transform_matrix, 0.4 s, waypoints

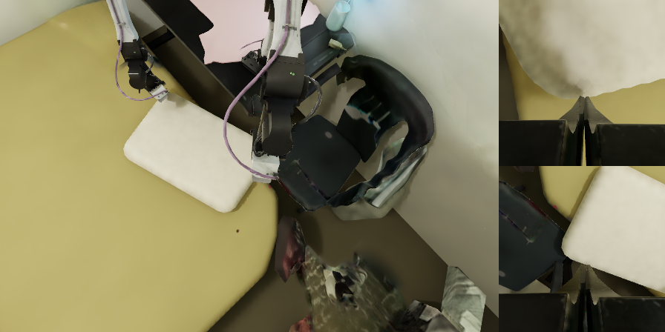R -333 -596 495, -37 -23 -90, -57 82 2, 0. L -299 -5 111, 1 -39 -92, -99 11 -5, 0. Camera -538 -662 1111, 25 11 -96, 65 -76 8
right matrix: -0.736 -0.569 -0.367 -0.333 -0.522 0.822 -0.228 -0.596 0.431 0.024 -0.902 0.495; gripper: 0.000
left matrix: -0.117 -0.993 0.007 -0.299 -0.915 0.105 -0.390 -0.005 0.386 -0.052 -0.921 0.111; gripper: 0.000

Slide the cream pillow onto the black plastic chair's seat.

right matrix: -0.745 -0.560 -0.362 -0.355 -0.541 0.825 -0.162 -0.595 0.390 0.076 -0.918 0.465
left matrix: 0.178 -0.932 0.316 -0.234 -0.879 -0.295 -0.376 -0.024 0.443 -0.210 -0.871 0.120
